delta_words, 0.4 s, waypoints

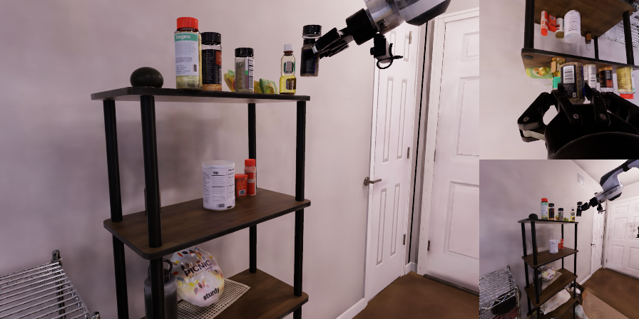R 197 -154 879, -80 43 43, -47 1 -88, 52. Camera 293, 0 15 99, 100 1 0

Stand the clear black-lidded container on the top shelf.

R right 26 down 9 away 120 tipnear 1 ccw 1 tipright 1 close 39
